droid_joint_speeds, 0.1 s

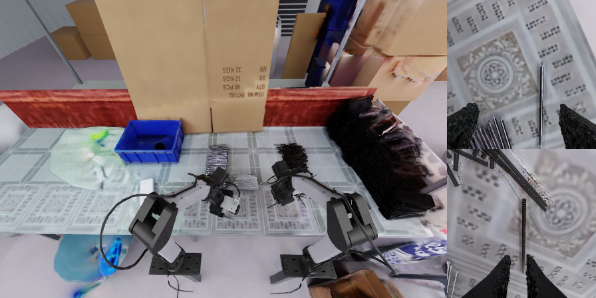R joints 17 92 57 -51 0 84, 267 -189 43, 6 2 -100, -92 -39 -7, 18. L joints -33 91 55 -42 22 81, 219 57 53, -6 -41 -91, -90 41 -13, 77. Camera -113 57 877, 65 2 -76, 2 -100 -2

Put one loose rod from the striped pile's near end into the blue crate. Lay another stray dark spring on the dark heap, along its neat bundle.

[0.00, 0.01, 0.01, -0.01, 0.00, 0.00, 0.80, 0.00, -0.03, -0.04, 0.03, 0.01, 0.00, 0.17]
